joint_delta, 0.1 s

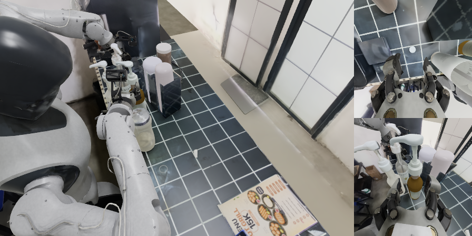R joints 26 -53 -1 -129 17 24 11, 331 133 280, 37 91 -19, 92 -38 0, 65. L joints 71 44 -66 -109 -38 -12 -43, 384 453 157, 43 -8 -90, -17 -99 1, 54. Camera 261 -528 852, 25 59 -77, 92 -39 -1

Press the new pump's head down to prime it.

R572474561558575495645460 L500500500500500500500501
